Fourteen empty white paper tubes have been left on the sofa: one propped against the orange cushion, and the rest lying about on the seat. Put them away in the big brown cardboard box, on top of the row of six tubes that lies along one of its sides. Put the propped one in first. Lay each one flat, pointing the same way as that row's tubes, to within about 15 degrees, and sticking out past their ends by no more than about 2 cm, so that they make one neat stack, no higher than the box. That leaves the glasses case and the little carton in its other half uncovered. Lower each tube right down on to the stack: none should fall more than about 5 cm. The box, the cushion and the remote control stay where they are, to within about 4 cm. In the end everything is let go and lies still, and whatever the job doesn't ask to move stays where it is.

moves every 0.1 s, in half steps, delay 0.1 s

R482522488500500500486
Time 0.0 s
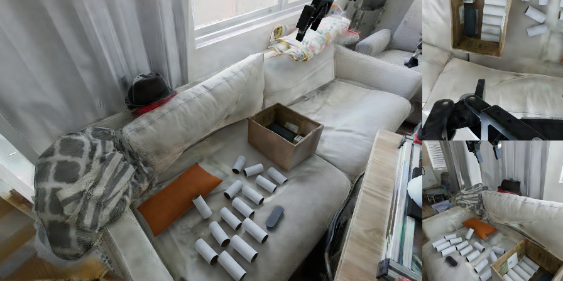C544 R569562424492597522429510430087e636459316

R464542476500500502486
R434580457500500504488
R409608441500500506500
R397630431500500508500
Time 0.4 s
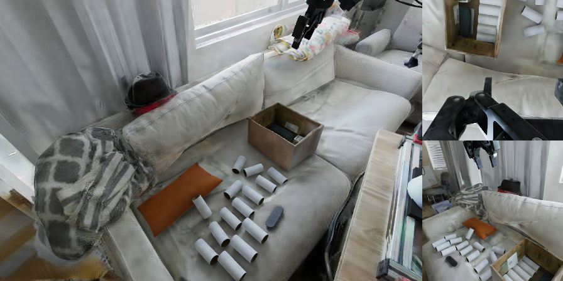C544 R560573417490597522430509429073e631459319

R393640429498500510500
R395644431498500512500
R397644433496500514500
R397646433494500516500
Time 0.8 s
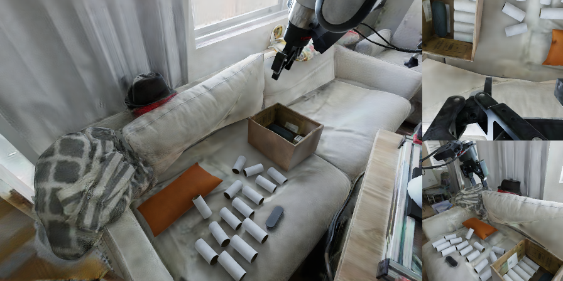C544 R546592407485597521431505428073e621462326

R395646435494500516500
R393646435494500514500
R391646435494500512500
R387646435496500512500
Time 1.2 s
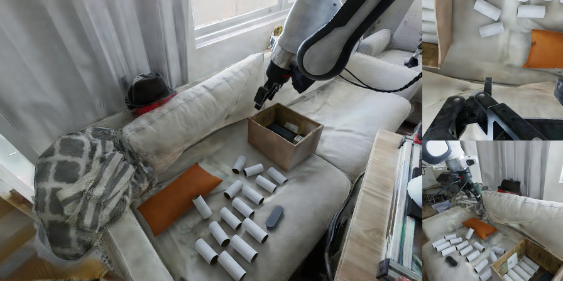C544 R532613394478596518432498426073e605469336

R381646439496502512500
R379648439498502510500
R379648439498502508500
R377650441500502508500
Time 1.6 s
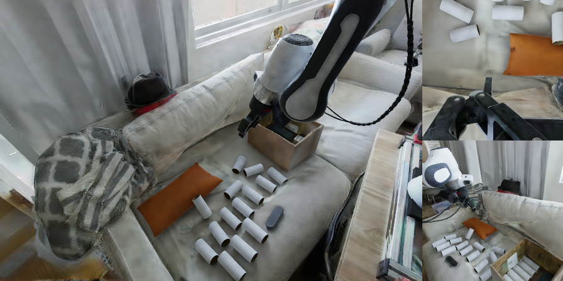C544 R517634382474595515434493426073e586483342

R379652445502502508500
R379654449504502508500
R381656451506502506500
R382658453508502506500
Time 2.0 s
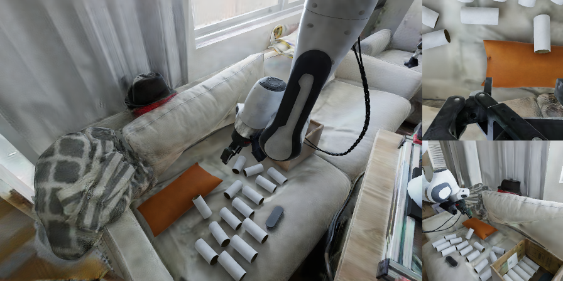C544 R500658368471595514434491425073e567505338

R380660455508502508500
R380664461508502508500
R382668469508502510500
R394662483506502510500
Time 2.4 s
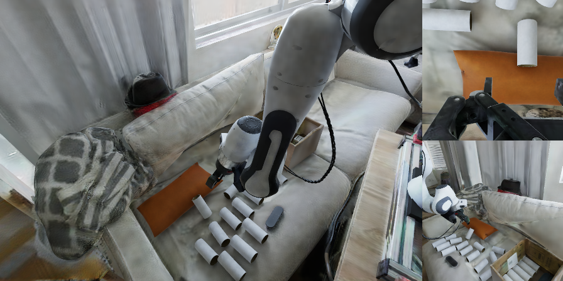C544 R488677360470594515435491425073e557525331

R406656495504502508500
R424630507504502506500
R438606517504502504500
R452566518
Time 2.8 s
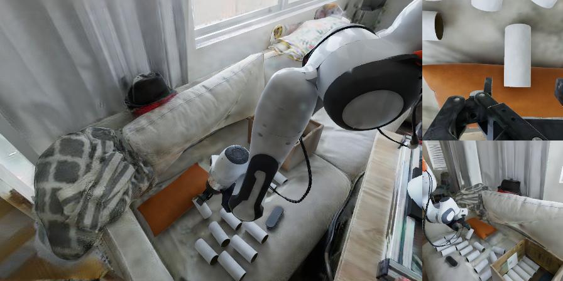C544 R478698358468593516435491424073e554547327

R464536514
R474516510
R480506508
R486502506
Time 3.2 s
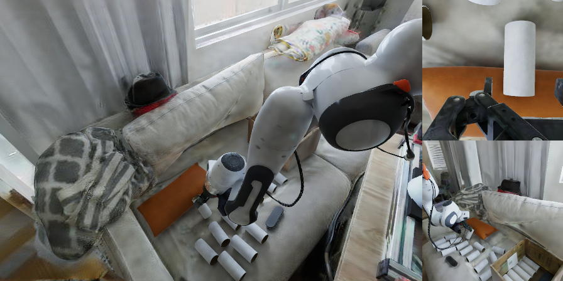C544 R475701359466593517436490424073e555554326

R490502506
R494504504
R498504502
R500504502
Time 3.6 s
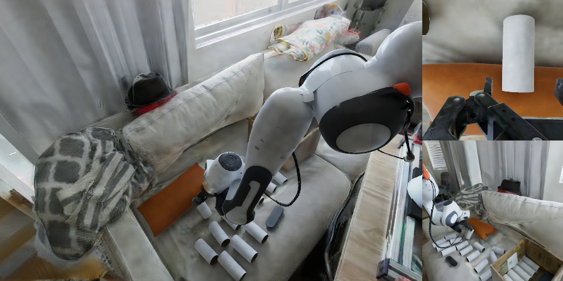C544 R474701359467593518435491425073e555555326

hold
hold
hold
hold
